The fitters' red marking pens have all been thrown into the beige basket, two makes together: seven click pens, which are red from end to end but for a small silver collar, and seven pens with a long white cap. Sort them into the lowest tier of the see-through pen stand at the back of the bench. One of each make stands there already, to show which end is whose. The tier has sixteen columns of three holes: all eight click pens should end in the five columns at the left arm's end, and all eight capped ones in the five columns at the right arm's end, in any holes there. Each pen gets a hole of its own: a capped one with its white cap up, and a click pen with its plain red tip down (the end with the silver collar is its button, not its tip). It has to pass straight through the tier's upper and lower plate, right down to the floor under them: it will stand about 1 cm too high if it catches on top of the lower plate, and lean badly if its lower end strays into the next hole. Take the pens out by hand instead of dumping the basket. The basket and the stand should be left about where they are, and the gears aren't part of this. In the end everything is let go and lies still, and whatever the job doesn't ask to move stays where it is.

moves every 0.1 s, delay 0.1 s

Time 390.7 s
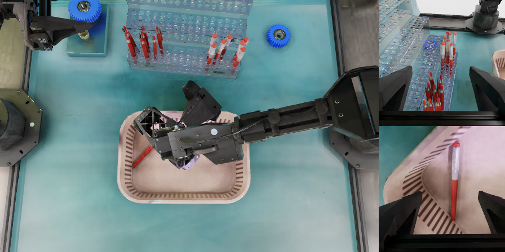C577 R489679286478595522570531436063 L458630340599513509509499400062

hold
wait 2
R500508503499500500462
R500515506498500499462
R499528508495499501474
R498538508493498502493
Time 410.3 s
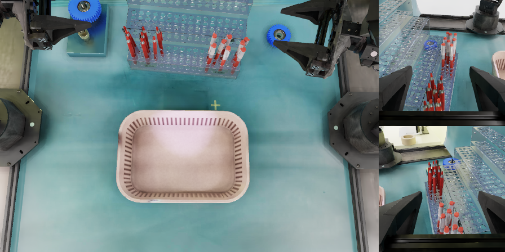C577 R547631331405512528528499596063 L458630340599513509510499400062

hold
hold
hold
hold
hold
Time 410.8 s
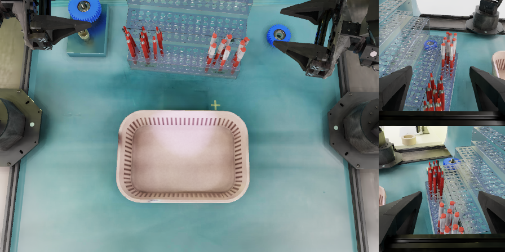C577 R546631331405512527527499596063 L458630340599513509510499400062

hold
hold
hold
hold
hold
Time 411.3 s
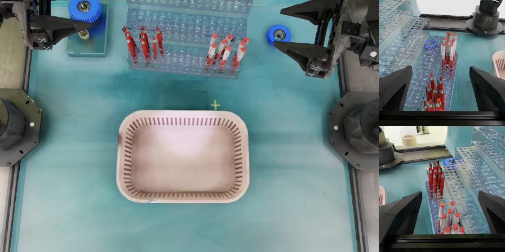C577 R546631331405512527527499596063 L458630340599513509510499400062

hold
hold
hold
hold
hold
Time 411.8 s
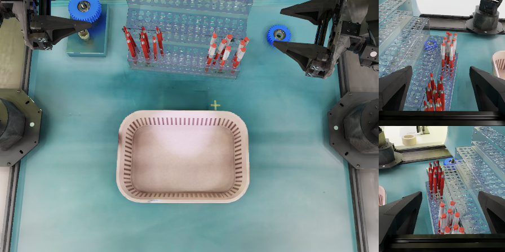C577 R546631331405512527527499596063 L458630340599513509510499400062

done
